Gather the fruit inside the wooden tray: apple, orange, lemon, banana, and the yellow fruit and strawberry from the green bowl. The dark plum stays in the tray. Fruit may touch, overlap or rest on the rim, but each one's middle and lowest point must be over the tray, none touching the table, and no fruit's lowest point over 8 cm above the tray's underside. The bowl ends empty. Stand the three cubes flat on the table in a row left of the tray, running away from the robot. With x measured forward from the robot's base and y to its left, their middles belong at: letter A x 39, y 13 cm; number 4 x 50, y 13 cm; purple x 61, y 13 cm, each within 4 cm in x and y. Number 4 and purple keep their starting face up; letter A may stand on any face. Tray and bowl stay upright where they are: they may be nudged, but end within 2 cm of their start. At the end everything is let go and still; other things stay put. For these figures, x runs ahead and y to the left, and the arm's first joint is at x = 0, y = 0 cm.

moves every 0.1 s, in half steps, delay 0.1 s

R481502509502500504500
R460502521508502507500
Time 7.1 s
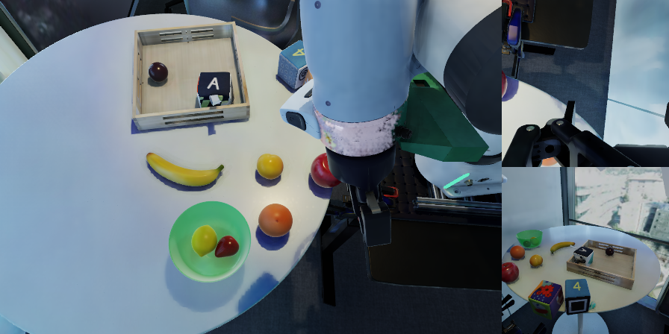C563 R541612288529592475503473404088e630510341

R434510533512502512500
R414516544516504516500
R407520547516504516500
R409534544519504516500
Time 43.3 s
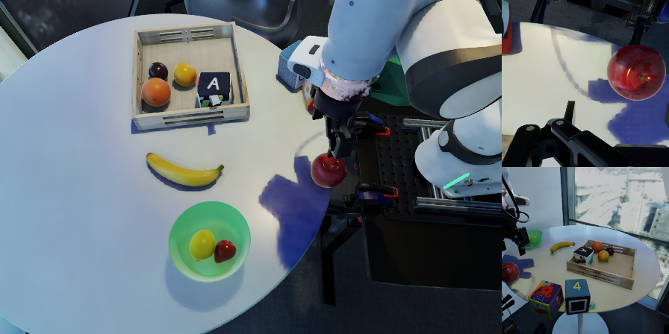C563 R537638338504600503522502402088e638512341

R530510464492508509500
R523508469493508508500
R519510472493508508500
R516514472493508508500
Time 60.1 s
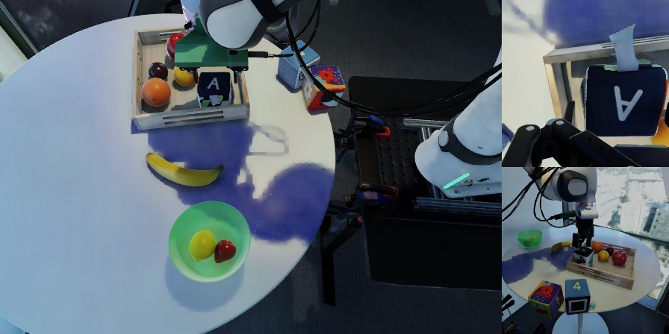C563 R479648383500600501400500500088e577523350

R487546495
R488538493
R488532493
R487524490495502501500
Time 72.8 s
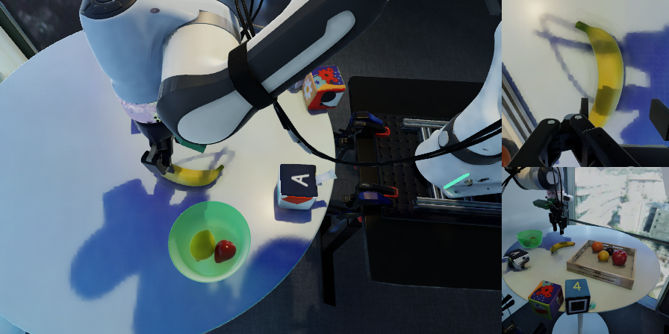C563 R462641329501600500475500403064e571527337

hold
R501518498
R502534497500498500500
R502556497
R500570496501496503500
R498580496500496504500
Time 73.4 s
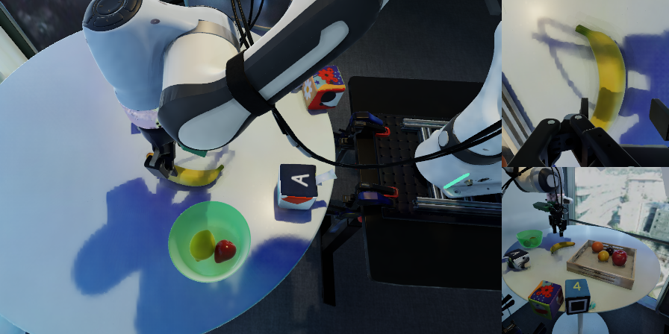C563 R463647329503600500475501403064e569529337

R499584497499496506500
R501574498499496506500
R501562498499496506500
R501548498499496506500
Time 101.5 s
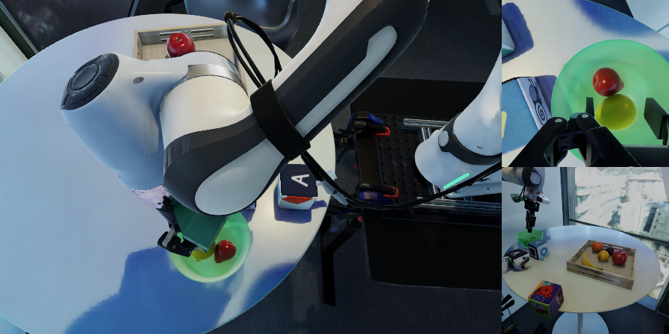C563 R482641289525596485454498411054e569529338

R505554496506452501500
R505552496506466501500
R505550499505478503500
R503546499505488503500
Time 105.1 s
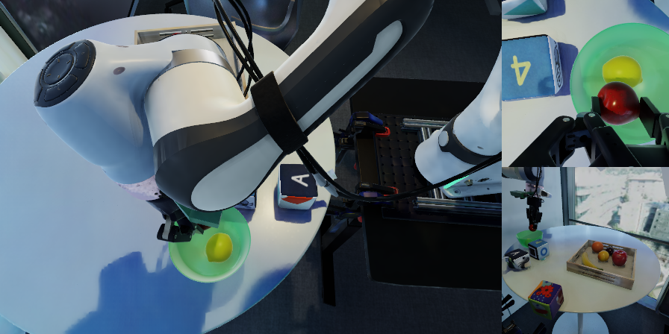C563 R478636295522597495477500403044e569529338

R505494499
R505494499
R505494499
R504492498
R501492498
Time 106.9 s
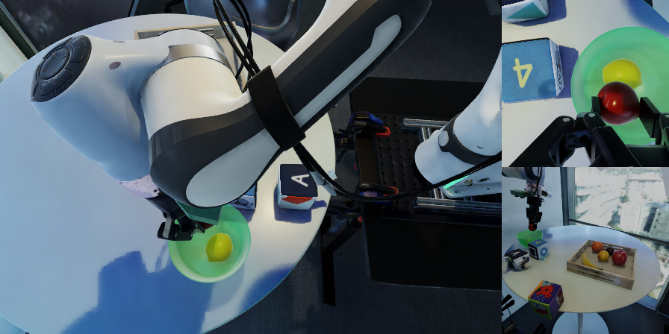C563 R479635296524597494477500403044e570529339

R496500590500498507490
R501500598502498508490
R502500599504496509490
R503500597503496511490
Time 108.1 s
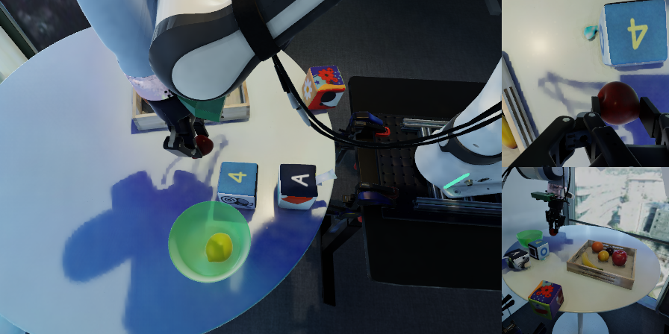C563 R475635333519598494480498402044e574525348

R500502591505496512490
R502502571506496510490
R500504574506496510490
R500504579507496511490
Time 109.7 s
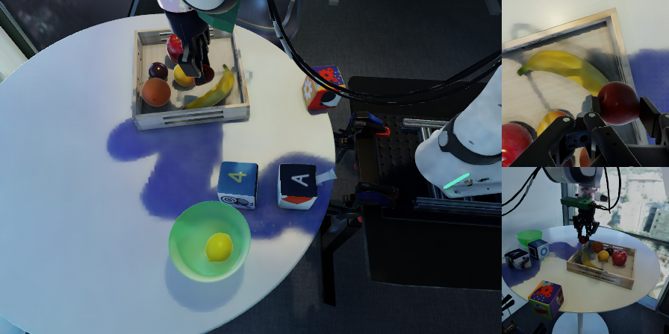C563 R473635379509600496484497401044e577524358

R484528590508494510490
R483526571507496509490
R481534572507496509490
R478544573507494509490
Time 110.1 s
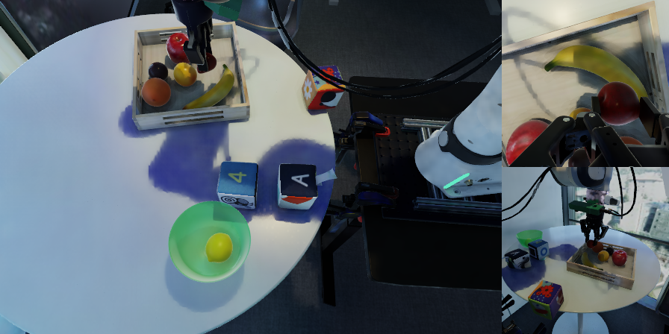C563 R473637391506600496485497401044e576526361

R477546570507494509490
R478562566507494509490
R478576561507494509490
R479562543507496509490
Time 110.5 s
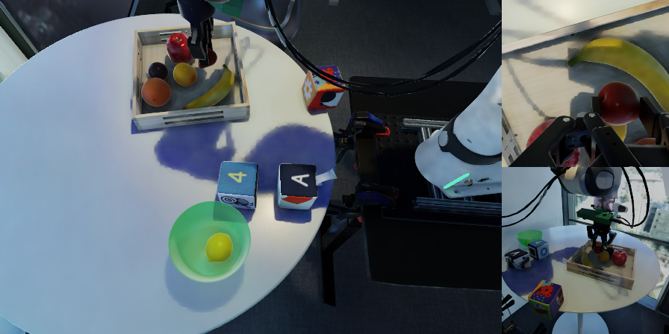C563 R472643399504600497486497401044e574528364

R481566528508496507490
R482566519506496506490
R483564513507496504490
R487564511507496504490
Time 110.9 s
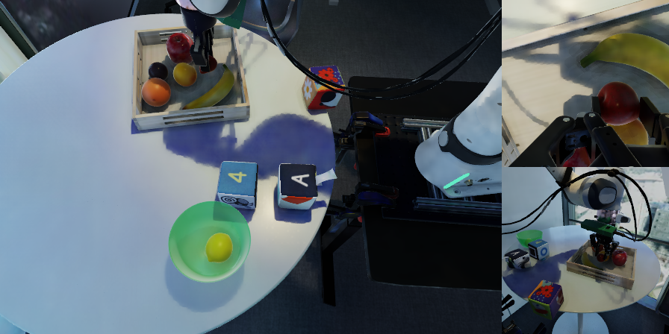C563 R472653403502600497487497401044e571532367

R487554511507496504490
R487544511507496504490
R488528509507496504514
R488516509509496505514
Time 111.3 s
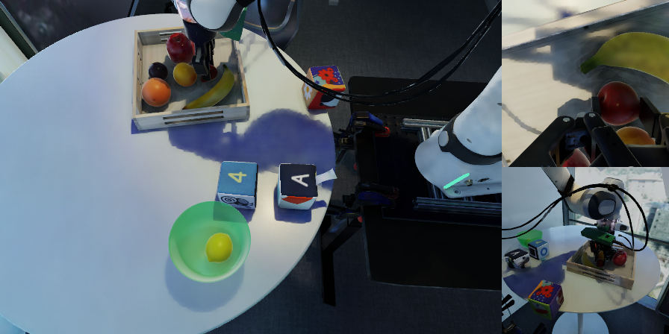C563 R471660403502600496486497401044e568535369

R489512510510496503514
R490512508508496502508
R493486508508496502500
R493460508508496502500
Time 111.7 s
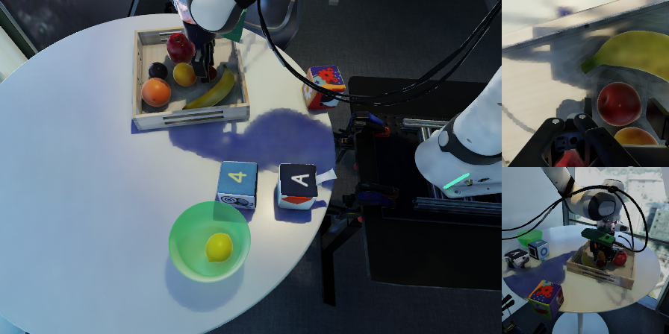C563 R471660403502600496486497401058e568535369

R522424502508492502500
R554396495506488501500
R584400487507486500530
R607418479505486499530
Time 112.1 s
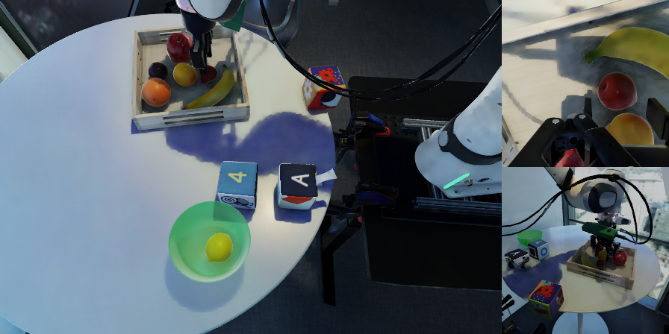C563 R471652404500600498489498401059e572531367

R620442473504486500527
R601466474503488499518
R601476474502488501508
R600482473501486503500
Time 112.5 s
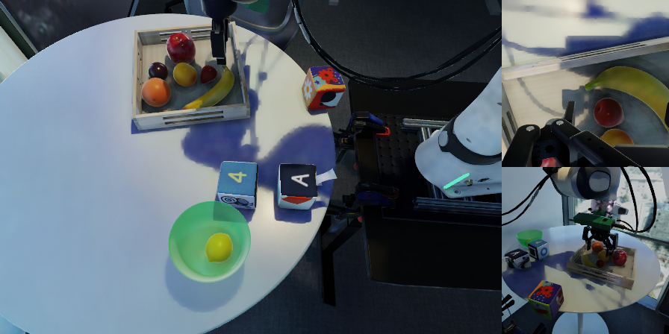C563 R484642402502600499495499400088e583522362

R605484471502486504500
R589486476503488506500
R589486476503488506500
R593488476503488506500
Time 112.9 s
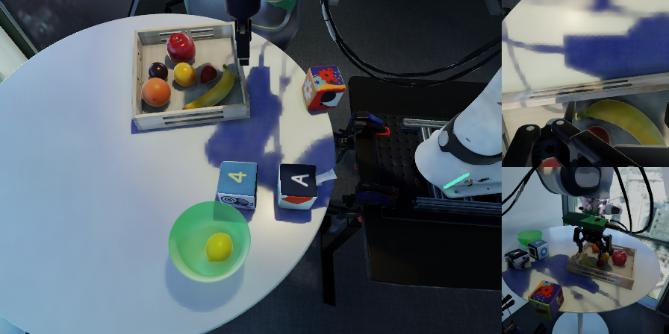C563 R497640399503600498501498400088e591517358

R600490475505488508500
R584492480505490508500
R588492480505488508500
R591492479505488508500
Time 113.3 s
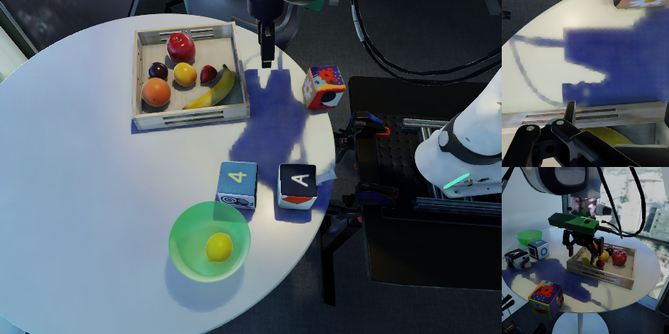C563 R509639397504600498506498400088e600513353

R600494480504486509500
R585494482504490509500
R587494482504488509500
R590496481507488509500
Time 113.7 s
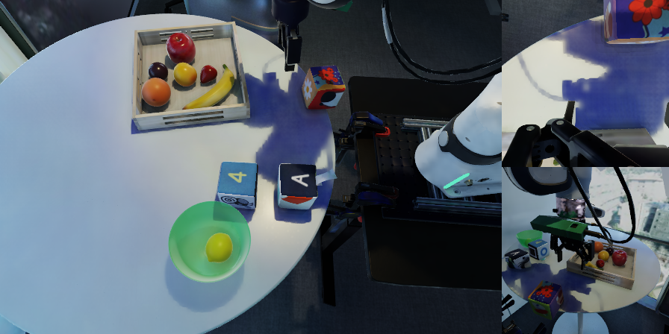C563 R521639394504600497512497401088e610511348

R592496482507488509500
R576496485507490509500
R567496488507490509500
R557496490506492510500
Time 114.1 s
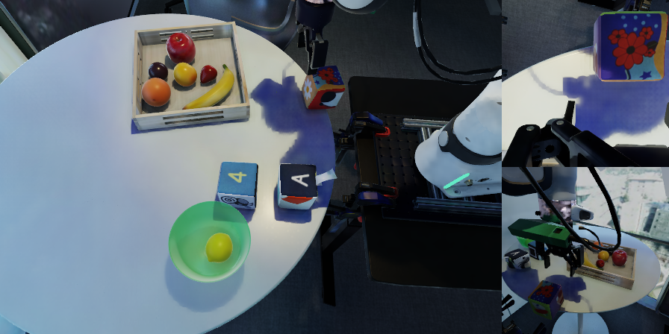C563 R533639391504600498517497401088e619510343

R551498493507492509500
R545498494505494508500
R537498496505494508500
R528498500505494508500
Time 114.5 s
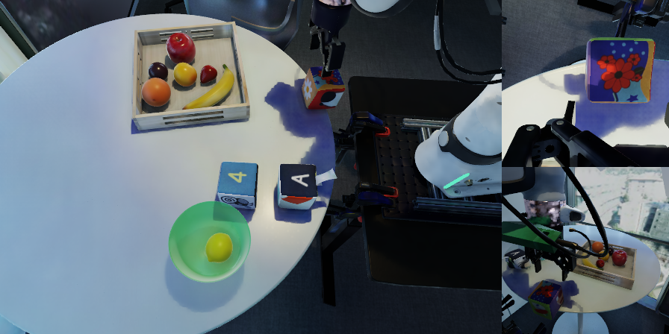C563 R540639390504600498520497402088e626510340

R523498500505496508500
R523498500505496508500
R523500500505496508500
R524500498506496506500
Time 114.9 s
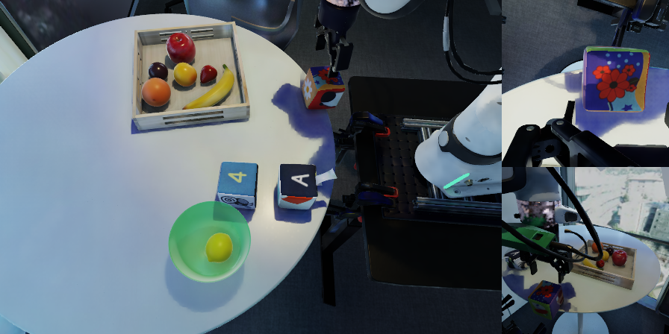C563 R543638389503600498521497402088e629511338

R521500501506496506500
R515498502506496506500
R511498504506498506500
R509498505506498506500
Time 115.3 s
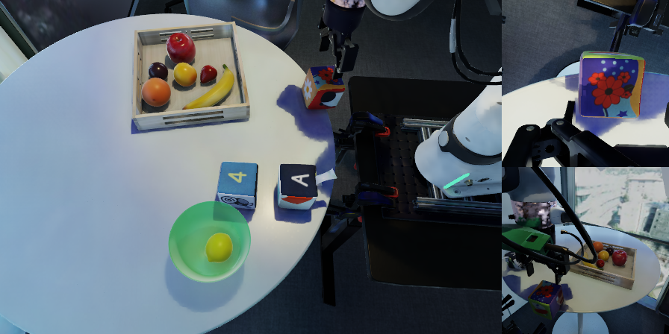C563 R545638388503600498522497403088e631511337

R508500507506498506500
R506500506506498506500
R506500506506498506500
R506500506506498506500
R505500508506498506500
R505500508506498506500
R505500508506498506500
R505500508506498506500
R505500508506498506500
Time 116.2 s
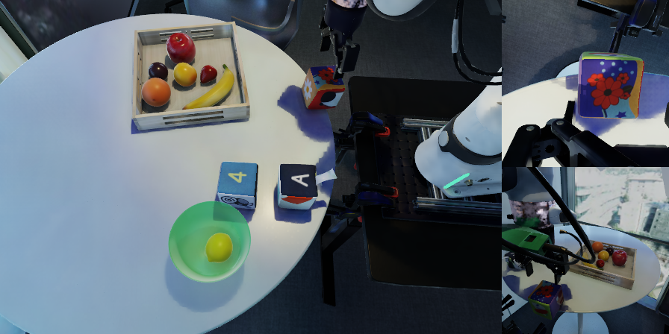C563 R545638388502600498523497403088e632511336

R505500508504498505500
R504500505
R502500504
hold
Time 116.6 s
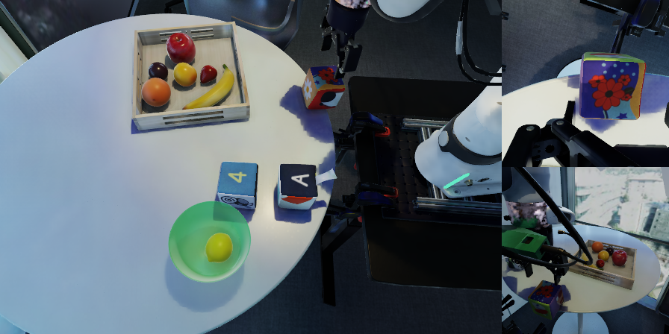C563 R546638388500600499523499403088e633511335

hold
R500500504
hold
hold
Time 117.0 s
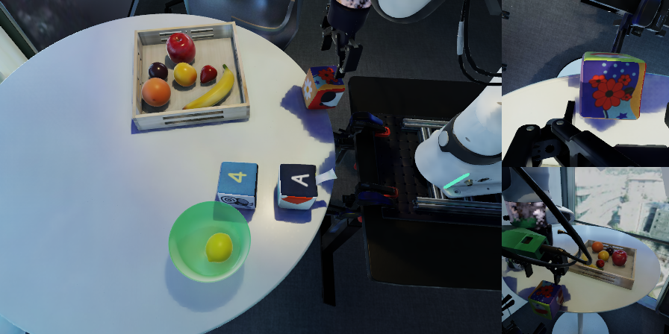C563 R546638389500600499523499403088e633511335

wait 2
R500514504503502499500
R500528504503504499500
R500544504501506498500
R498556503499510497500
R495562504499508497500
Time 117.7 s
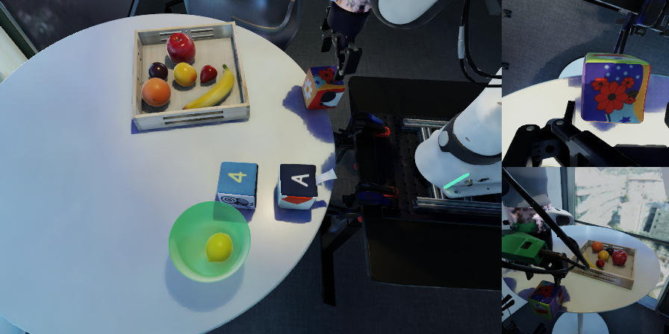C563 R546641389498600500523501403088e632511336

R491566504499508497500
R492562502499508497500
R492560502499506495500
R493552500498506496500
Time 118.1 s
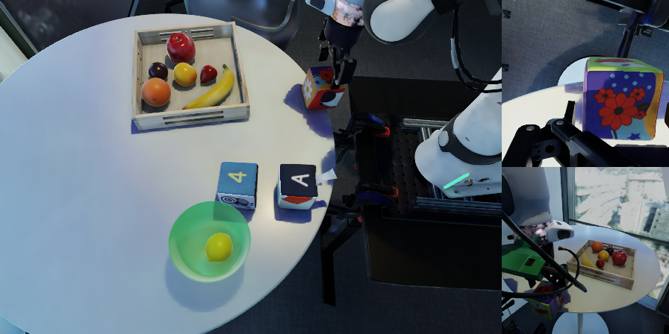C563 R546649390498600501522501402088e626510340

R493546500499506497500
R493536500499506497500
R494530499499506497500
R495522497499506497500
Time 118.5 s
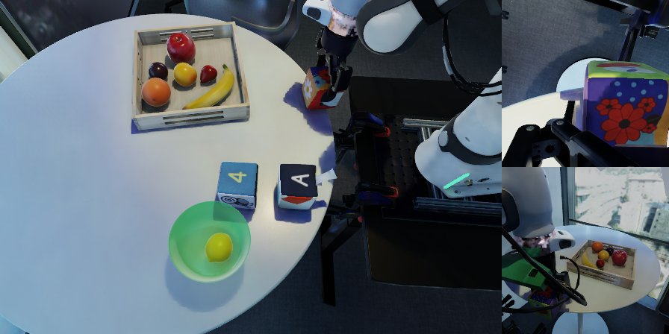C563 R546655390499600500522501402088e620510344

R495516497499506497500
R495512497499506497462
R495510497499506497462
R492508498499506497464
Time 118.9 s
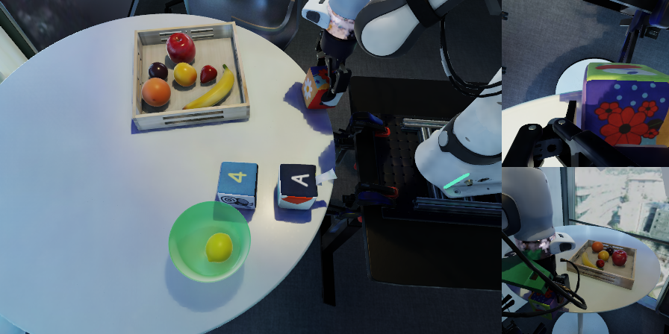C563 R546656390499600500522500402080e618510345

R492508498499506497474
R495508497499504497480
R495508497499504497480
R499484495499504497480
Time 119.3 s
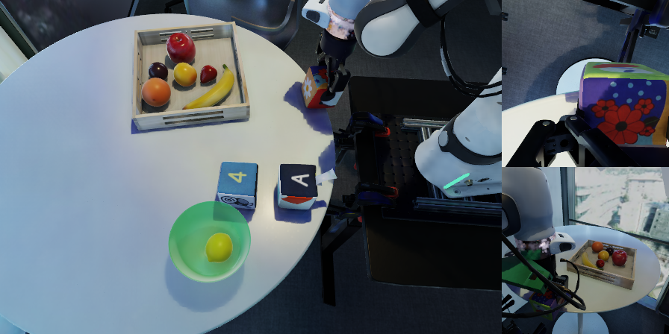C563 R546656390499600500521501402070e620510344

R503460490
R491420481
R478384471499506497490
R447370448501508498490
R426370429501510498490
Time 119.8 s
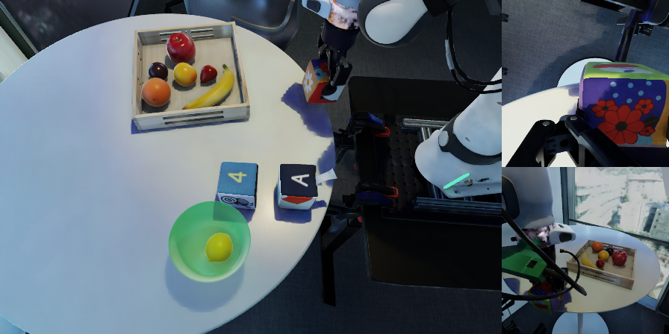C563 R544647389499600500519500402070e625510341

R441410435499508497490
R464448451497506498490
R485480470493506496490
R496492479493506496490
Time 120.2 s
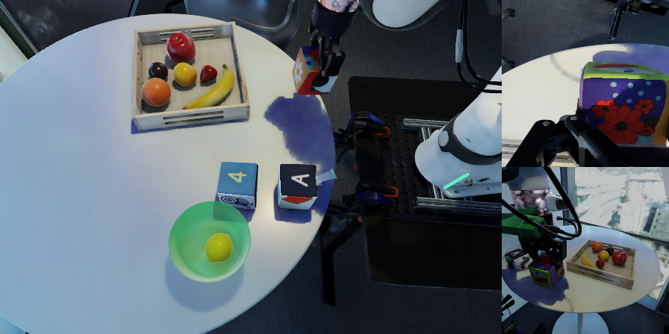C563 R536634383498600503518503402070e632511335

R495494481493504496490
R495494481493504496490
R495494481493504496490
R495494481493504496490
R495494481493504496490
R495494481493504496490
R491494483495504497490
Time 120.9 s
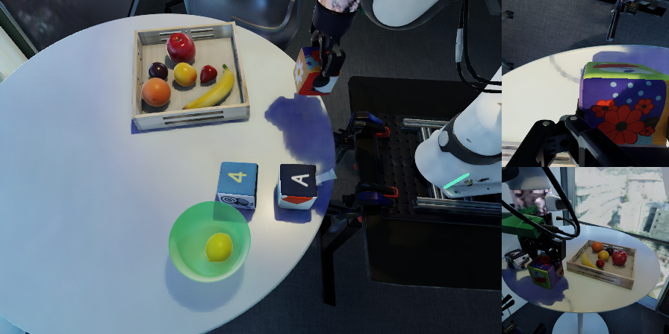C563 R537634382499600502517502401070e632511335

R491496488
R493498491
R495502492
R496502495
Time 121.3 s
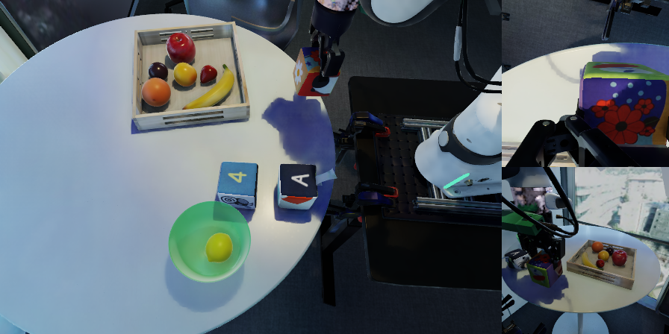C563 R536633381500600501516501401070e632511335

R496502495
R496502495
R496502495
R496502495
R496502495
R497502498
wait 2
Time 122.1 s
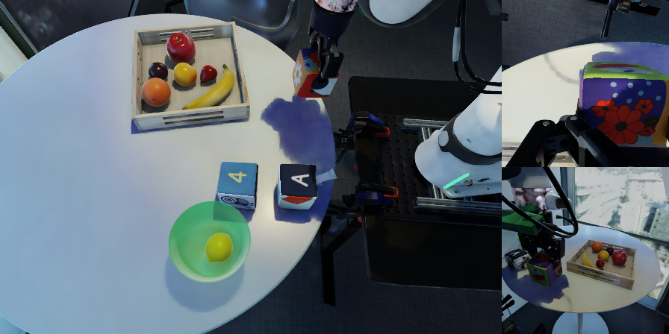C563 R536634380500600500515500401070e632511335

hold
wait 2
R492482493
R485468486500502500490
R463466469500504500490
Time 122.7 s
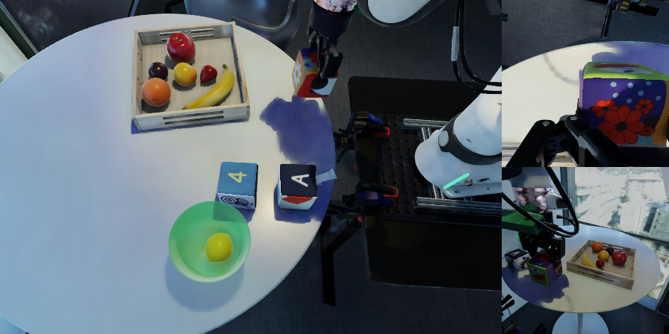C563 R535633380501600500515500401070e631511336

R446470454
R435478445500506500490
R430488442
R425496442498506499490
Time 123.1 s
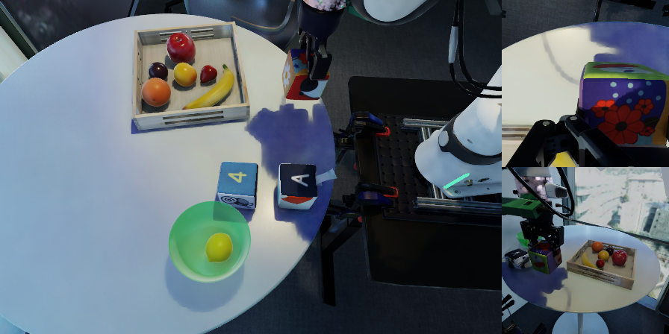C563 R526628372500600501513501401070e629511336

R424500444498506499490
R442504461
R441504463498506499490
R437504461500506500490
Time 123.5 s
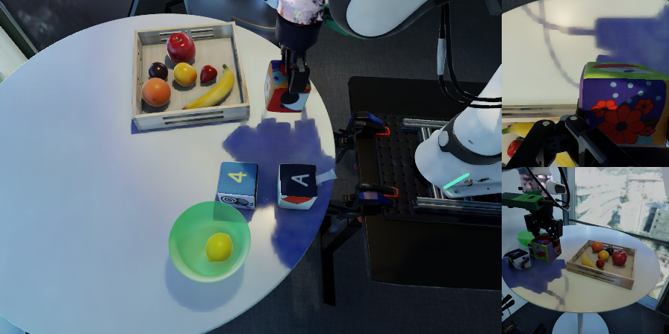C563 R518627364500600500511500401070e623510337

R429502451500508500490
R442502461
R439502462
R436504463501504498490
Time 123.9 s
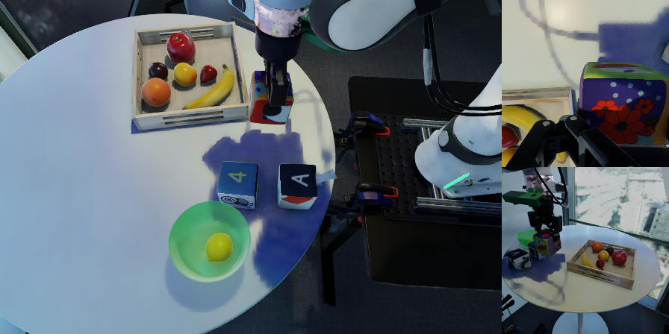C563 R509627356499600499507499400070e617510339

R428504457501506498490
R443504471
R440506472504504498490
R436506471506504497490
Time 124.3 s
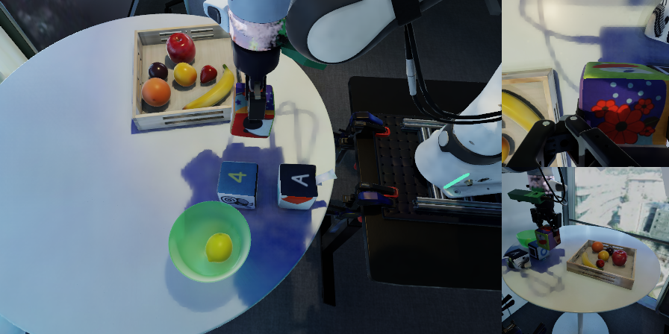C563 R499627348499600497504497400070e608511341

R426504464506504497490
R442504473506502497490
R437506472505502499490
R435506473505504499490
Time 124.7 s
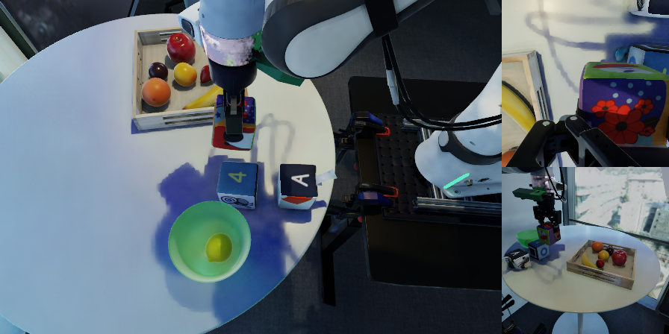C563 R491627341499600497502497400070e601512343

R425504465505504499490
R440506476505504499490
R436512474505504499490
R433516472506504497490
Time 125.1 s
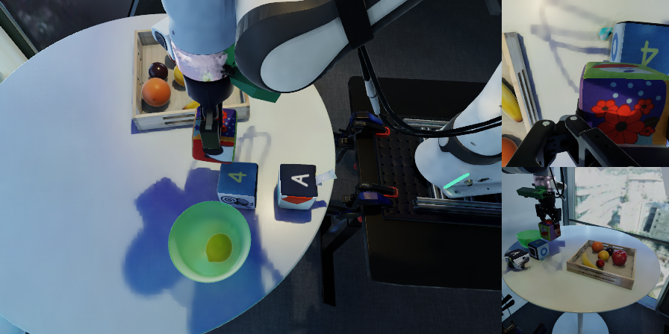C563 R482627333499600497499497400070e593515344

R425520465508504498490
R440518476507502500490
R444538481505502499490
R445554486505504499490
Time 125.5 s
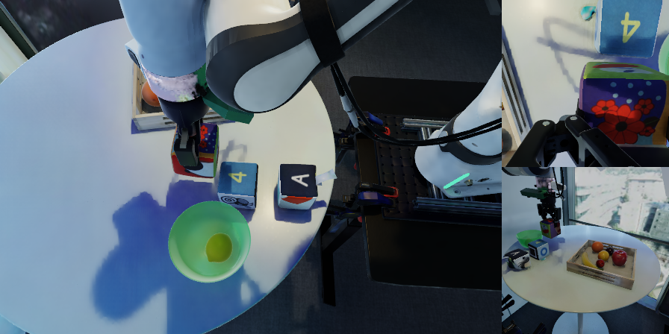C563 R474629326500600497497497400070e585519345

R449560488507504500490
R455576494507504500490
R461588500506504501490
R467572509507502504490
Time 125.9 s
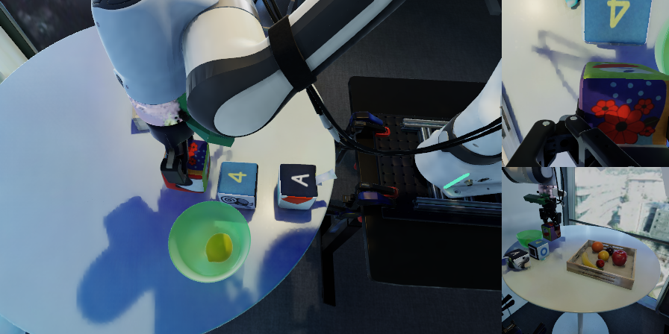C563 R469638321503600497494497400070e576524346

R473572514506502506490
R478570517508500507490
R482566519508500507490
R486564520508498507490
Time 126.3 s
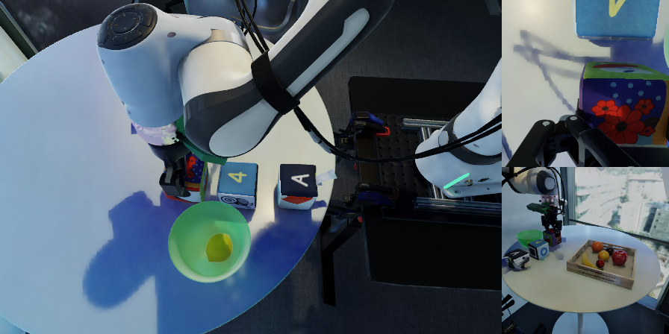C563 R467647321503600497492497400070e570528346

R487554518506498506490
R489544519506498506490
R491530520508498507518
R490518522508498507518
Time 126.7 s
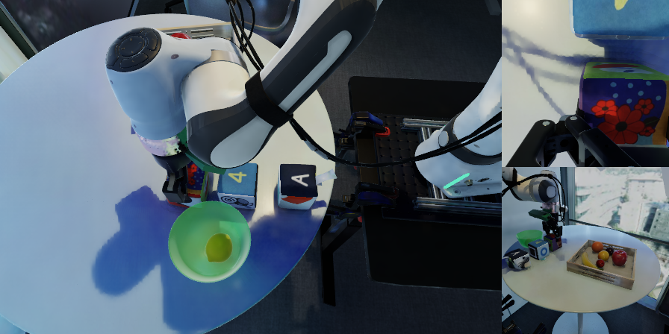C563 R467655321503600497492497400070e567531346

R491512520508498507518
R491510520508498507511
R491488520508496507500
R491464520508496507500
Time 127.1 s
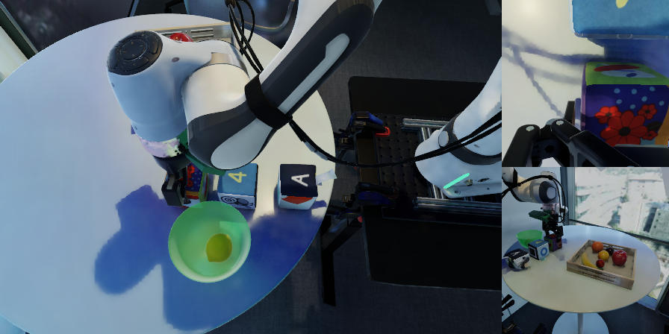C563 R466655321503600497491497400088e567531346

R493432517507490504500
R500406512503484502500
R513400498500470496475
R520406486495458492475
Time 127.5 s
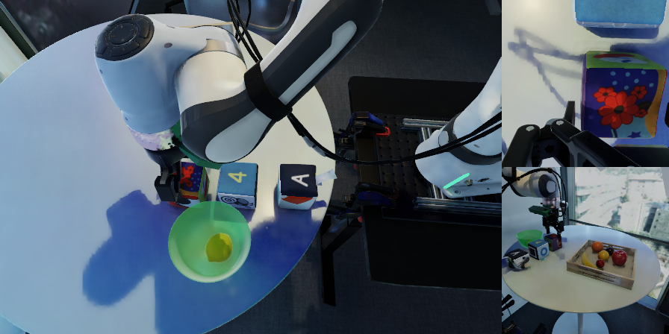C563 R464647320502600498494498400087e569529346

R529430471493450489477
R529450462491448488488
R531474451491446488500
R531486447490446489500
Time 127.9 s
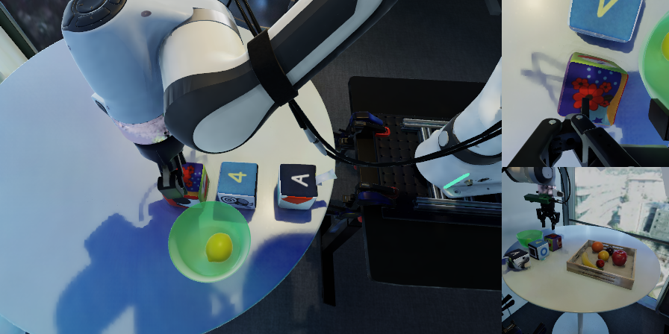C563 R468636313508600496516494401062e572526344

R529496443488446488500
R526504444488446488500
R522508443489446487500
R520512447488450488500
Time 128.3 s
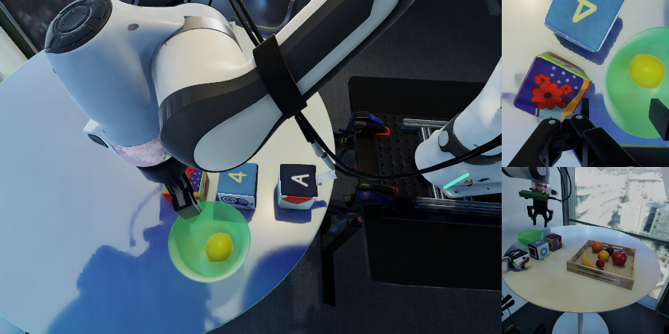C563 R474634302516599494543487411063e571527343

R512512460492460490500
R508512467491466492500
R505512475492470493500
R505510480494472494500
